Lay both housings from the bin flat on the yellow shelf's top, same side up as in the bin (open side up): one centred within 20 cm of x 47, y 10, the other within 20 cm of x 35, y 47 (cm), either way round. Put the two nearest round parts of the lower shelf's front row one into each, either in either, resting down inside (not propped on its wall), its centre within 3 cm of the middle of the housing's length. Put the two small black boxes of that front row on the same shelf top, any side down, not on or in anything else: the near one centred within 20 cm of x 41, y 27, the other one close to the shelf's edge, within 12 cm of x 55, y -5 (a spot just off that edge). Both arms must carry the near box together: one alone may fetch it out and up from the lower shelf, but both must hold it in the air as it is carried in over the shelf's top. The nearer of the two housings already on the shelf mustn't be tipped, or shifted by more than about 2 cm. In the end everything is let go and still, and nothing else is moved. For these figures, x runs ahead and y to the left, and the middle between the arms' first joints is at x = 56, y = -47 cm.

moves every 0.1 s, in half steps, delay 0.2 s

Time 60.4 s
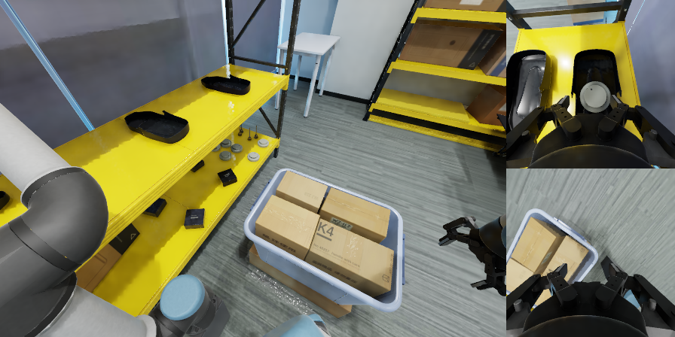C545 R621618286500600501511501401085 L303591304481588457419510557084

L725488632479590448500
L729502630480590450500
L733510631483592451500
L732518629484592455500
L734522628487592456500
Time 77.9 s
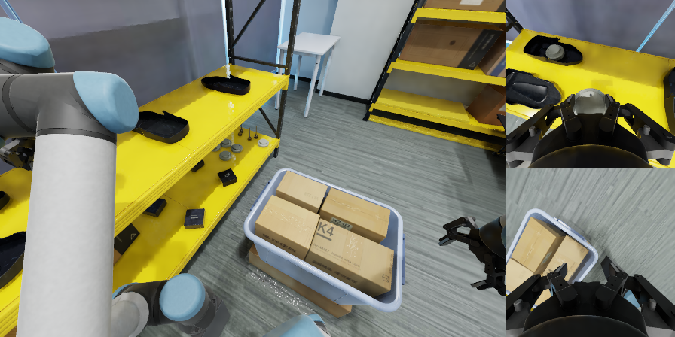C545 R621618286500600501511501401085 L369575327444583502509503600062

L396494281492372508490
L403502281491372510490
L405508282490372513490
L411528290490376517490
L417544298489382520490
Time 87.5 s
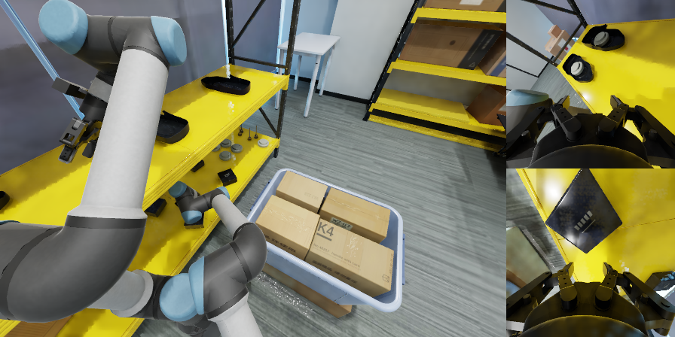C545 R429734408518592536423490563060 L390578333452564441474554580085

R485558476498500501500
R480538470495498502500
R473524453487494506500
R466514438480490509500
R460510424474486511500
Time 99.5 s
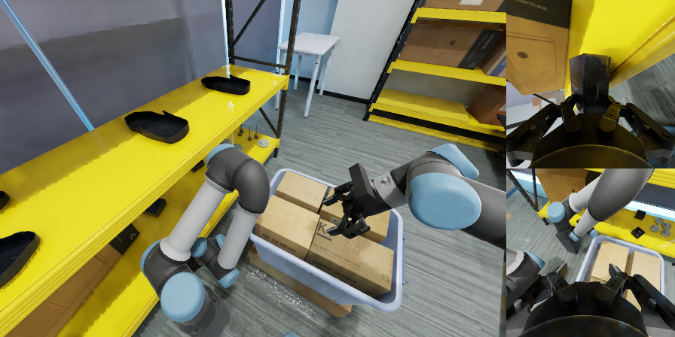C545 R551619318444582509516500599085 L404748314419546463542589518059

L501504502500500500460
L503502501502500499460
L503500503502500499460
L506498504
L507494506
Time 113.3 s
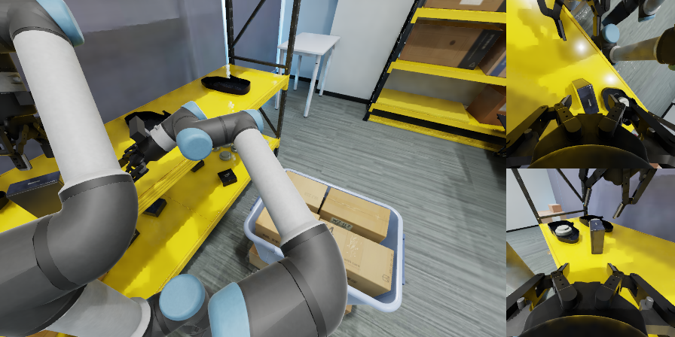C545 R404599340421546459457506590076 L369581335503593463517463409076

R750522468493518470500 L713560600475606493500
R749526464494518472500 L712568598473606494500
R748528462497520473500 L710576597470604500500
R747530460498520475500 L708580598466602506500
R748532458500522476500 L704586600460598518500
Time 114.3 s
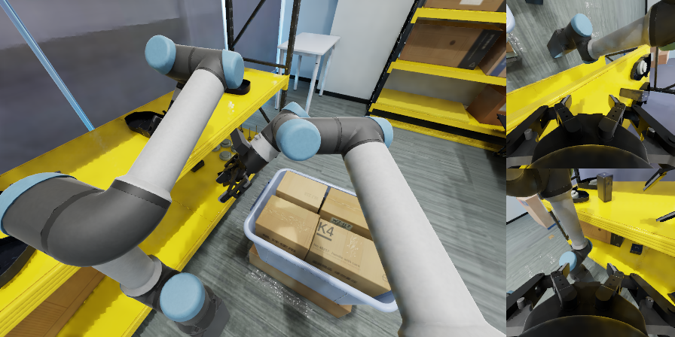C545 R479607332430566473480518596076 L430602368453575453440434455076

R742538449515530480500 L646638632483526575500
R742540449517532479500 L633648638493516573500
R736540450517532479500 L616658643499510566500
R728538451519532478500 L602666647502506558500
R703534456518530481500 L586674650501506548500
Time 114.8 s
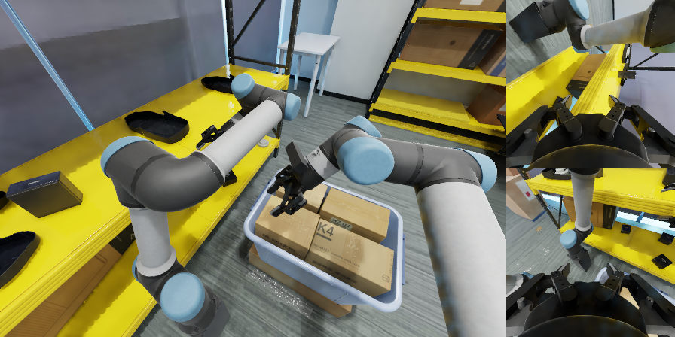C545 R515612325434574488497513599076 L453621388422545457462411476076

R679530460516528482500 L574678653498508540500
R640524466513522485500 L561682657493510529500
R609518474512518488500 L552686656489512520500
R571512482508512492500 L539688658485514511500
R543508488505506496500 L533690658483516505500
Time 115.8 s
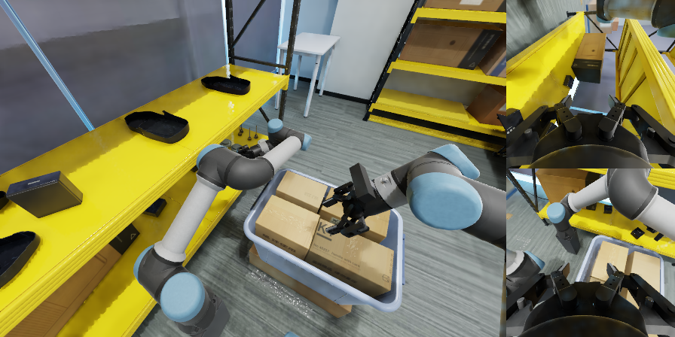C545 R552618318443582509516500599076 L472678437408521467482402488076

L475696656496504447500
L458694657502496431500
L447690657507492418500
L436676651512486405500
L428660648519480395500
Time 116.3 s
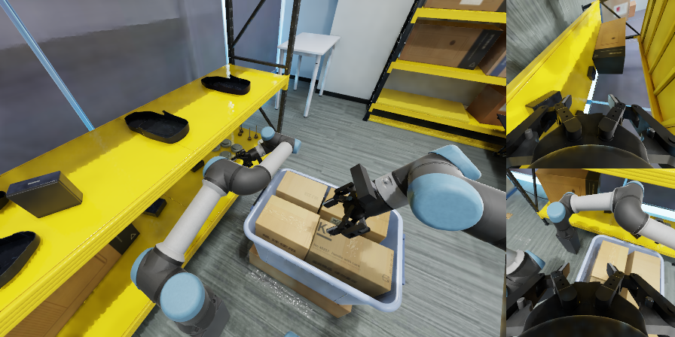C545 R552619317443582509516500599076 L470705458414540468461408491077

L424632634523474389500
L424608624526470386500
L423580608527466388500
L427560596526464392500
L433542580523466404500
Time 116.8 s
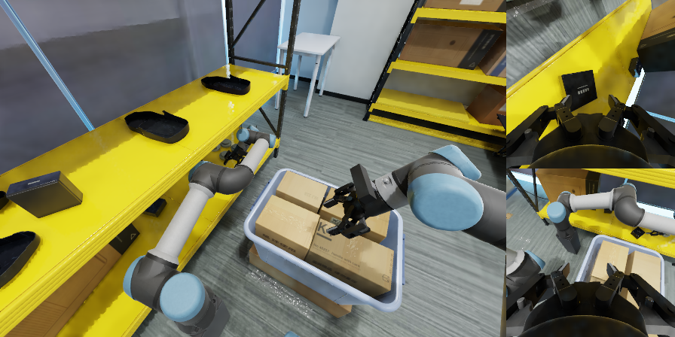C545 R552619317443582509516500599076 L459728479451580466422443477077

L440530568522468416500
L453520552516474434500
L462512539512480449500
L476508524507486466500
L484504514504492481500
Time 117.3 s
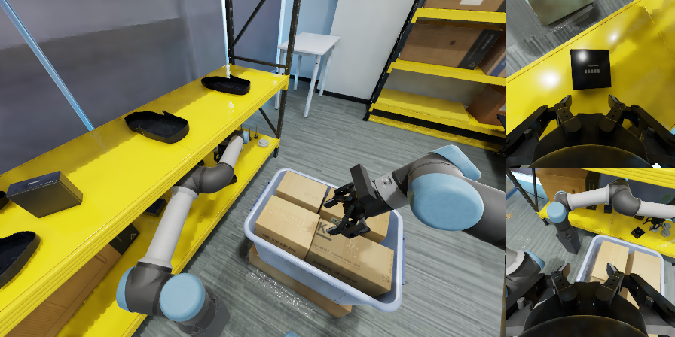C545 R552619317443582509516500599076 L450735491500596472410488457077

L492504506502496490500
L496502502502498495500
hold
hold
hold
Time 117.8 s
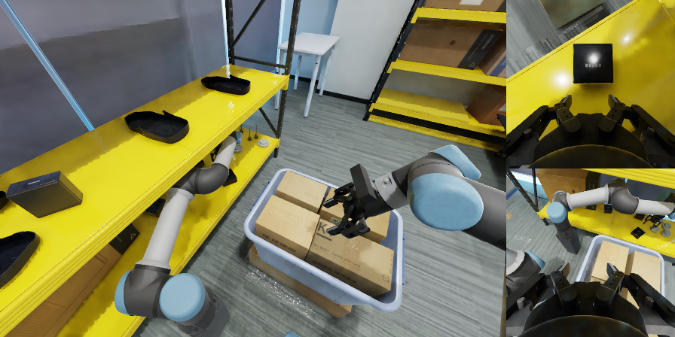C545 R552619317443582509516500599076 L447736493512596475412499453077

L498494501
L499494503
L501496502
hold
hold
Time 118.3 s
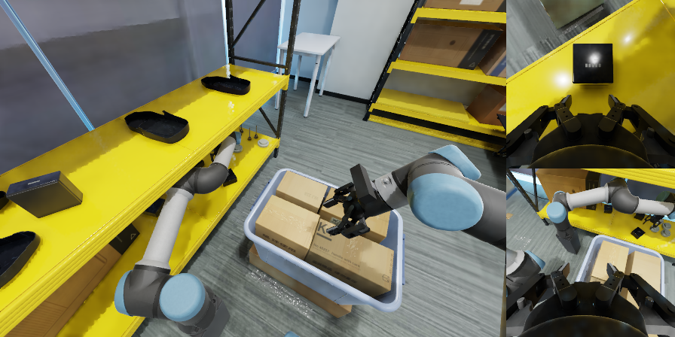C545 R552619317443582509516500599076 L447736493513596476412500453077

hold
hold
hold
L500504500
L499504498
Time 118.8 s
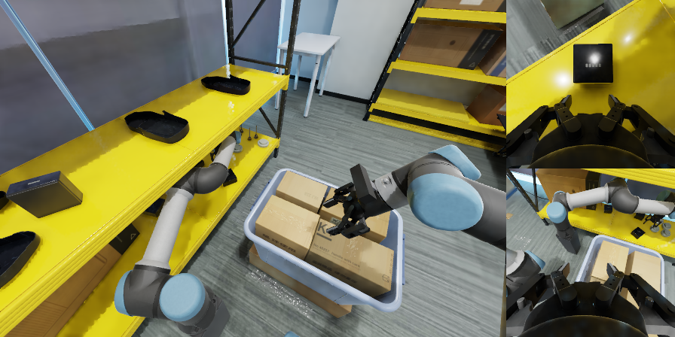C545 R552619317443582509516500599076 L447735493513596476412500453077

L499506498
L501506497
L501504497
L504508494499500498483
L505510491499500498483
L507532490499500498483
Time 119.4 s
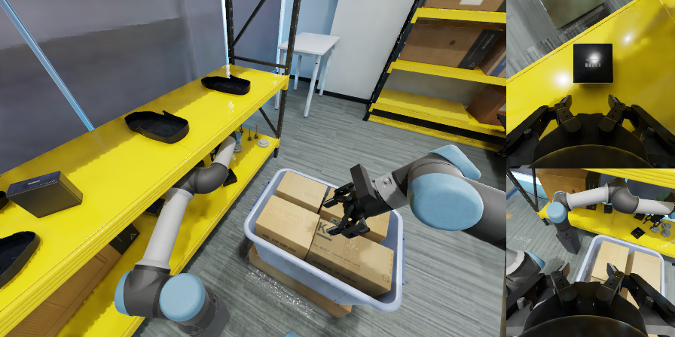C545 R552619317443582509516500599076 L447736493513596476412500453077

L508552492
L508562492501500497492
L509564491
L510552489
L510538487
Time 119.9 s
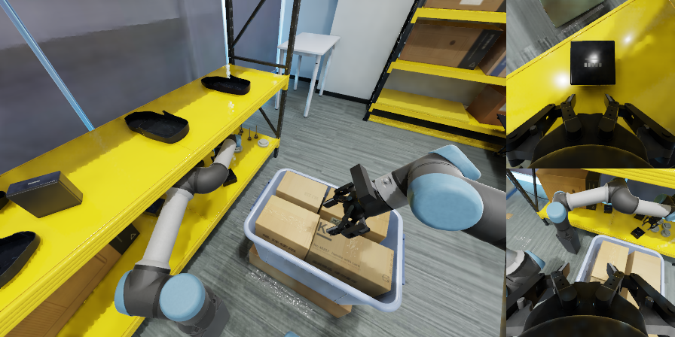C545 R552619317443582509516500599076 L447742491513596475412500453060

L511524486
L510508489
L513498485497502499500
L517492484497504497500
L527490466487510495500
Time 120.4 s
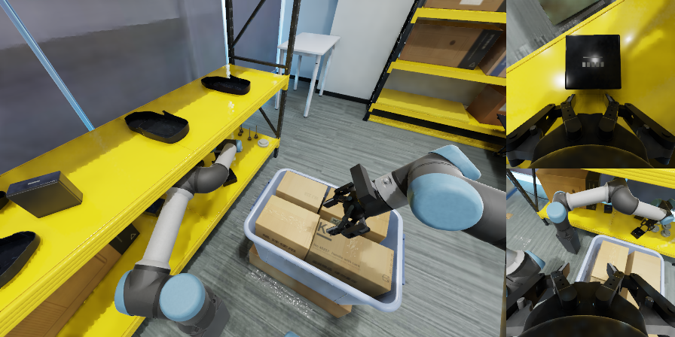C545 R552619317443582509516500599076 L448749489514596475412500453060

L537490451479516492500
L546490431471522489500
L552490420466526489500
L552494411464528488500
L551494407463530486500
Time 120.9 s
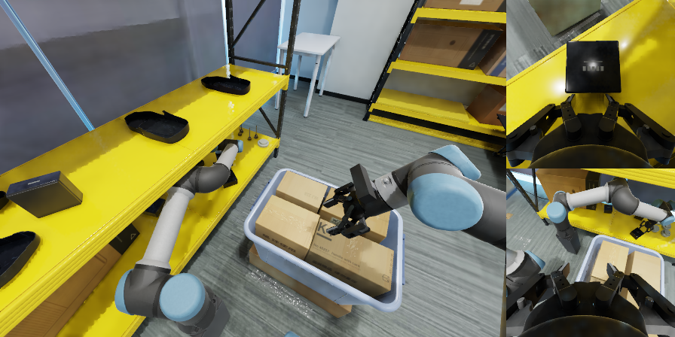C545 R552619317443582509516500599076 L453749482515592464409499459060

L549496404463530486500
L546496401463530486500
L543498400463530486500
L540498397463530486500
L535500397462530488500
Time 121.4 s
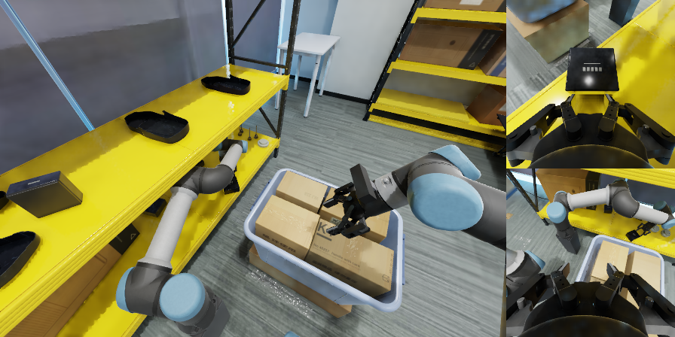C545 R552619317443582509516500599076 L459748469514584447404499473060

L531500397462530488500
L526500410465526491500
L521500423471522493500
L514500448479516496500
L510500467488510497500
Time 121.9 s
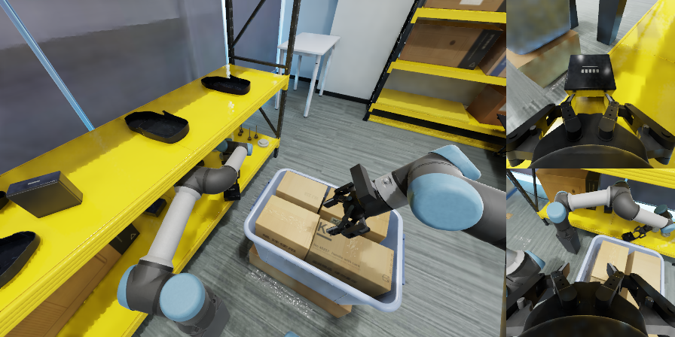C545 R552619317443582509516500599076 L464748454509571430401501488060

L504500481493506499500
L503498492
L502498495
hold
hold
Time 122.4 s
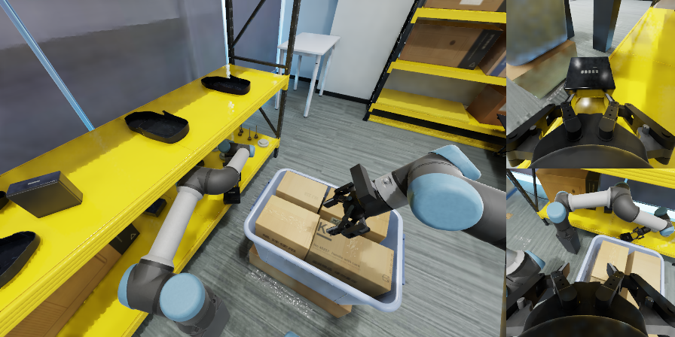C545 R552619317443582509516500599076 L465748449506566425400501493060

hold
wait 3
L500492509500500500525
L499488513500500500525
L507476521502512495525
L514472522504524489525
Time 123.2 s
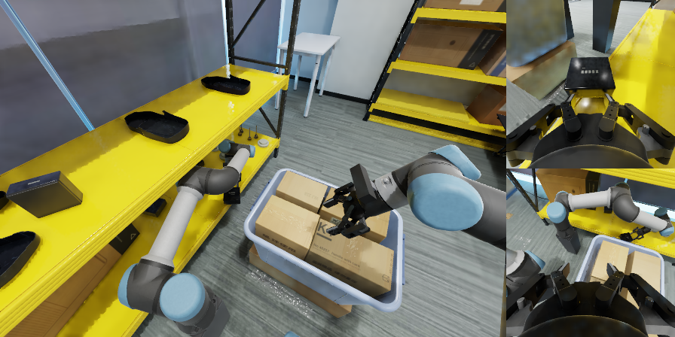C545 R552619317443582509516500599076 L466748449506566425400501493060

L527468516503546481516
L536468508502564475500
L543472498500578470500
L545476489495586465500
L547480482490588463500
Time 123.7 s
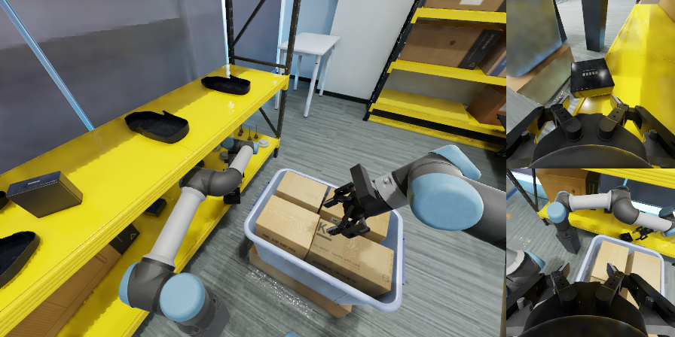C545 R552619317443582509516500599076 L468743451498567425401508510085

L548478479485590461500
L544480476481588456500
L541482475475586454500
L536484473472582451500
L534486472470578448500
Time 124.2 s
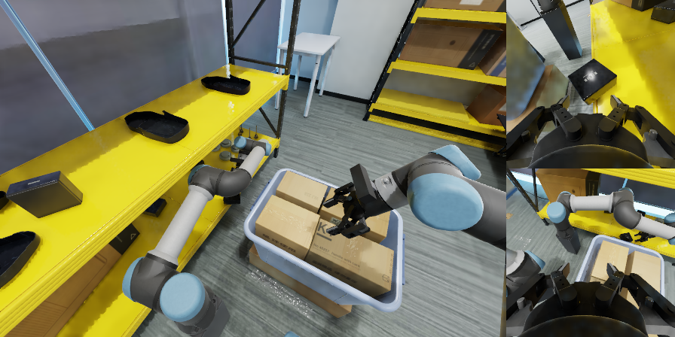C545 R552619317443582509516500599076 L475740449477565427419528551085

L529490472466574443500
L525492473463572442500
L521496473460568439500
L516498473459566437500
L512502473456562436500
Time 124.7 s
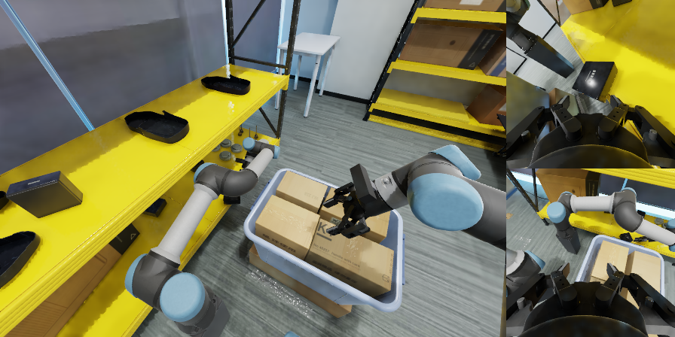C545 R552619317443582509516500599076 L480739444466561429456557570085

L508506473456560434500
L500514471454558435500
L496520471452556436500
L488534473455548443500
L480546474457544451500
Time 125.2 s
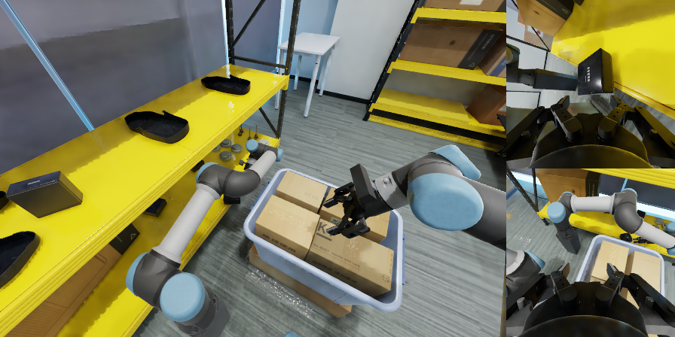C545 R552619317443582509516500599076 L482739440462557427502579561085

L477554482469530465500
L476558491479520478500
L481546497488510488500
L487534501493504494500
L490522502
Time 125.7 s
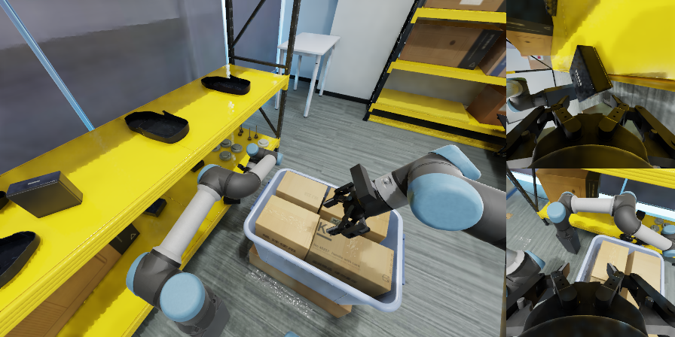C545 R552619317443582509516500599076 L480745437459552425532585542085

L492514501
L494510501
L494508501
L496506500
L496504500
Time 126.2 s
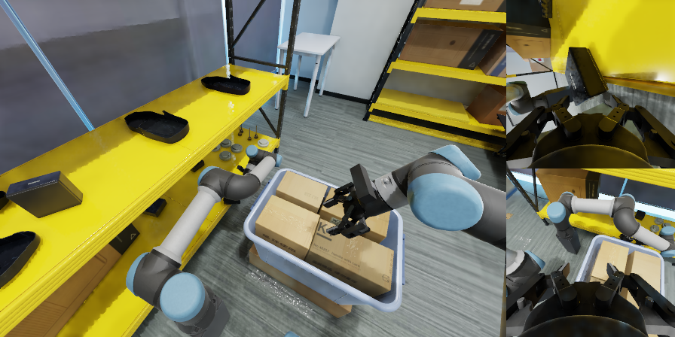C545 R552619317443582509516500599076 L479748437459551424534585540085

hold
hold
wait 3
L498500495
L493500490500502500500
L489500485500504500500
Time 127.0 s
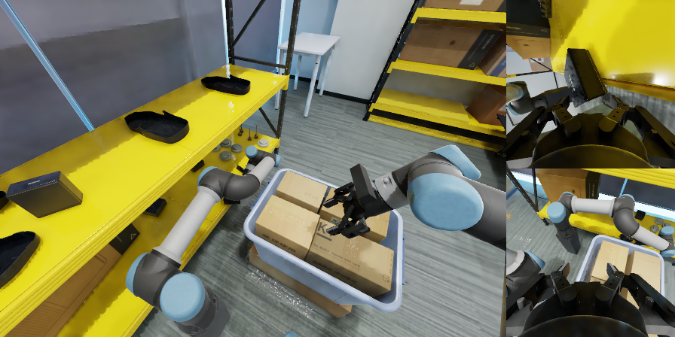C545 R552619317443582509516500599076 L478749437459551424534586540085

L486500482
L483498477499504503500
L482498475499506503500
L483498477
L484498479
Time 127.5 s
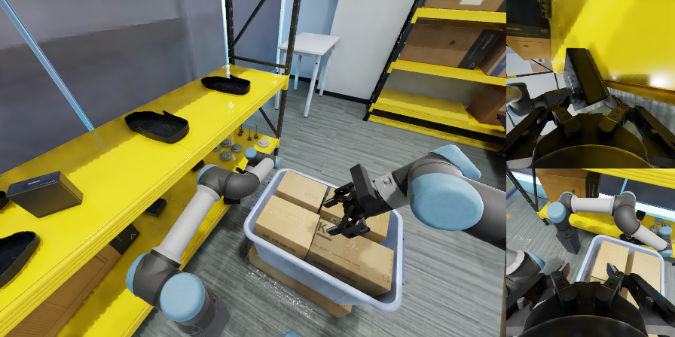C545 R552619317443582509516500599076 L476750434458550424534586538085

L488496483
L491496484498504501500
L496494491
L498494495
L501494497
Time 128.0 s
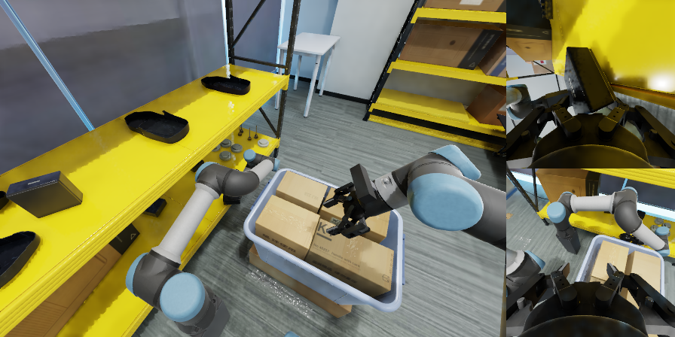C545 R552619317443582509516500599076 L473751431456549425533587537085

L503492501
L504492500
L505492502
L505492502
L505494502
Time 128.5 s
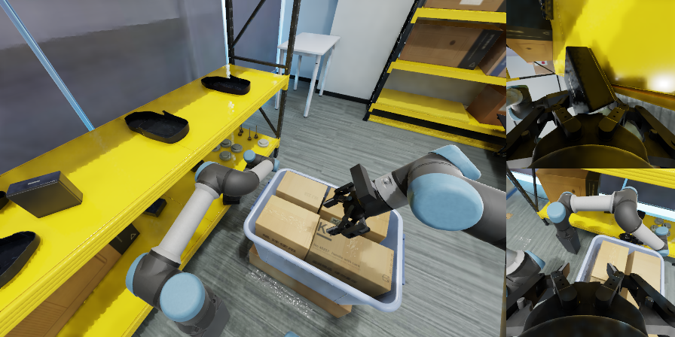C545 R552619317443582509516500599076 L472751430456548425533587536085

L503496501
hold
hold
L500498500500500500460
L500496500500500500460
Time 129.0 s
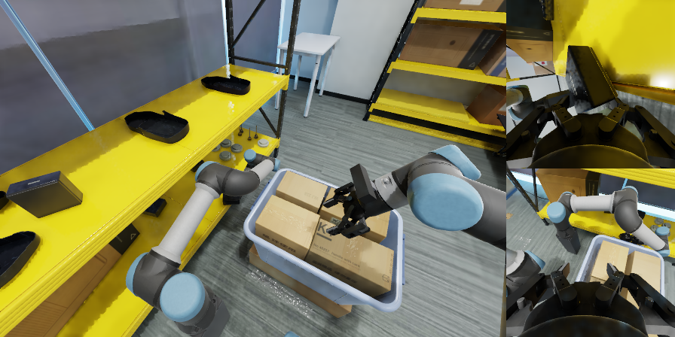C545 R552619317443582509516500599076 L473750430455549425534587536085

L500488500500500500460
L501482502
L505474507500500500460
L508470512500500500460
L515470520502500499460
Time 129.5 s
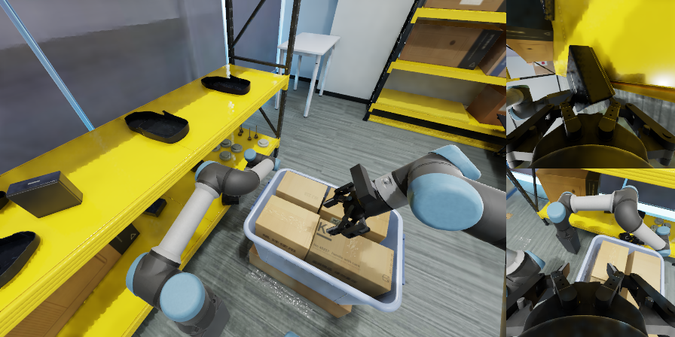C545 R552619317443582509516500599076 L473748431455549425534587536059

L521468528502500499460
L522472530502498499460
L522478530500498500460
L519486522500498500460
L514492518498500501460
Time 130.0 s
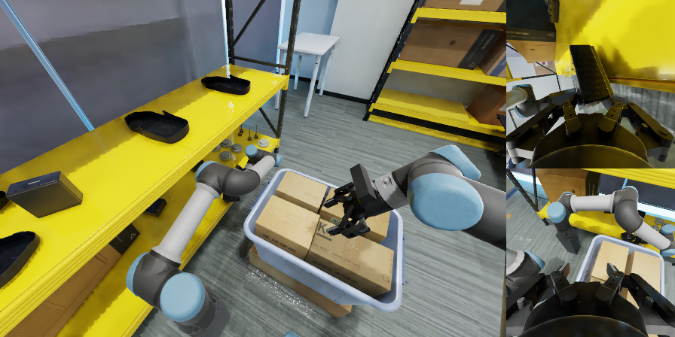C545 R552619317443582509516500599076 L475743434455549425534586537054

L509498511
L504502505
L503506501
L500508500
L499508498
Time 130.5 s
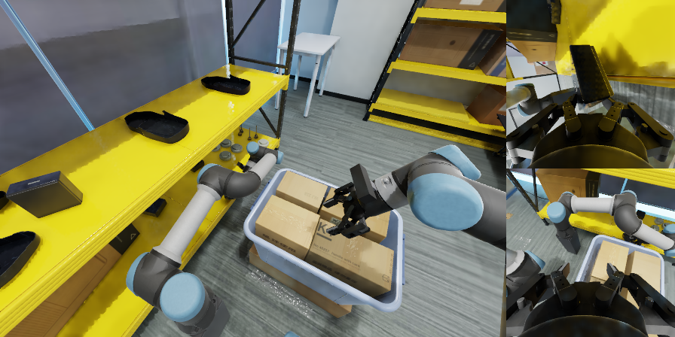C545 R552619317443582509516500599076 L478740437456549425534586537054

L499510498
L499508498
L499508498
L499504498
hold
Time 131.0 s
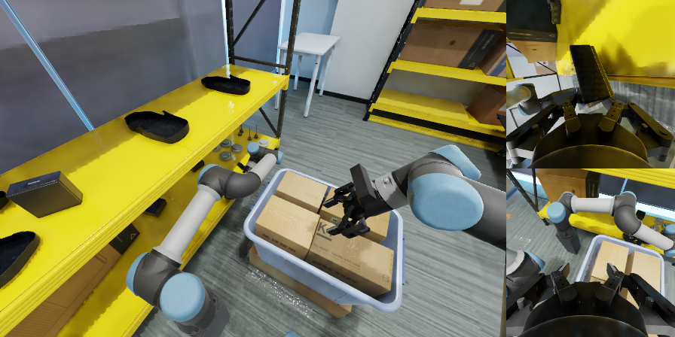C545 R552619317443582509516500599076 L478741437455549425534587536054

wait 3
L501484497499496498490
L503468497497492497490
L505434491493486494490
L507404486489482494490
L513368475484488498490
